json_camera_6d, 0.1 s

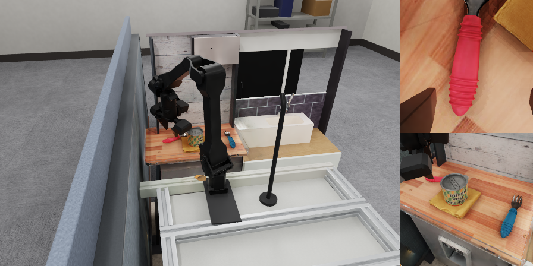R -116 -8 1183, 0 71 71, 71 50 -50, 56. Camera 677, 0 -85 -52
{"arm": {"position": [-0.116, -0.008, 1.183], "rotation": [0.707, -0.501, 0.499, 0.707, 0.499, -0.501], "gripper": 0.056}}

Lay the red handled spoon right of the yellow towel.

{"arm": {"position": [-0.123, 0.001, 1.185], "rotation": [0.707, -0.499, 0.502, 0.708, 0.500, -0.499], "gripper": 0.057}}
